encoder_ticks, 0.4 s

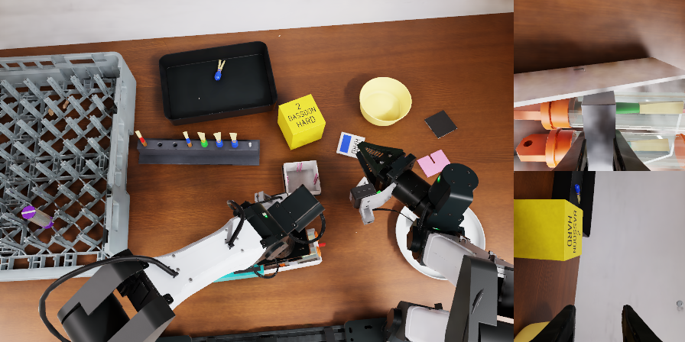R joints -18 82 17 48 -52 -102, 339 -214 149, 80 58 -18, 15 10 98, 30. L joints -55 100 61 -37 6 -62, 180 -57 52, 3 -26 -96, 9 -96 27, 16. Camera 21 11 915, 36 -2 -93, -8 -100 -1
1848,2985,2243,2599,1456,884,30,1417,3190,2742,1633,2115,1340,16

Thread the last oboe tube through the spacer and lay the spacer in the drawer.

1848,2985,2243,2599,1456,884,29,1426,3165,2740,1632,2138,1357,0
